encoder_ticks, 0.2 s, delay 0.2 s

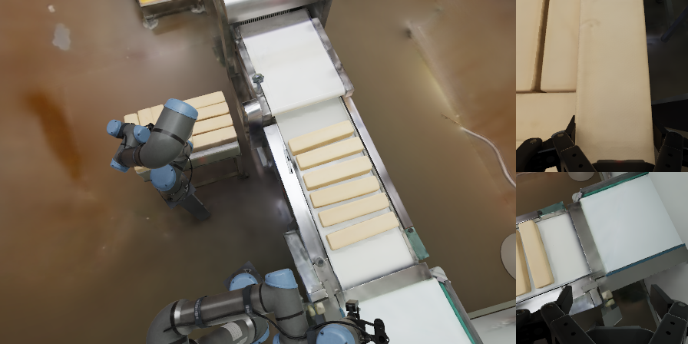R joints -113 -57 -99 -88 81 14, 235 -596 504, 34 -32 -88, -65 -76 2, 88. L joints 33 -74 -151 -66 76 145, 75 545 28, 38 -17 -91, -36 -93 2, 77. Camera 107 -262 1493, 19 24 -95, 78 -62 0
758,1397,926,1050,2973,2205,88,2418,1202,328,1302,2918,3699,77

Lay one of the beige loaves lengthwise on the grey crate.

758,1397,926,1050,2973,2205,88,2420,1145,305,1377,2918,3701,77
